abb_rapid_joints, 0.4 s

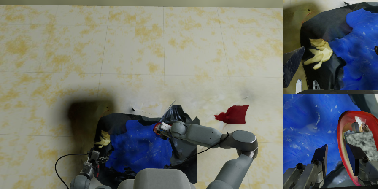R joints 5 51 -80 96 63 -41 -1, 413 -64 165, 14 27 -95, 93 -37 3, 30. L joints 118 -61 -49 -114 -23 9 17, 290 341 223, 77 -20 -61, -26 -96 -2, 101. Camera 65 45 1570, 43 3 -90, 3 -100 -2
T_ROB_R: MoveAbsJ [5.4,51.4,-80.1,95.6,63.3,-40.7,-1.2], vmax, fine, tool0;
T_ROB_R: g_MoveTo 30.2;
T_ROB_L: MoveAbsJ [118.5,-61.0,-49.3,-114.0,-22.7,8.8,17.1], vmax, fine, tool0;
T_ROB_L: g_MoveTo 101.4;

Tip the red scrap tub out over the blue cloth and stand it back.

T_ROB_R: MoveAbsJ [22.7,75.2,-105.9,73.0,69.4,-38.0,-14.4], vmax, fine, tool0;
T_ROB_R: g_MoveTo 25.5;
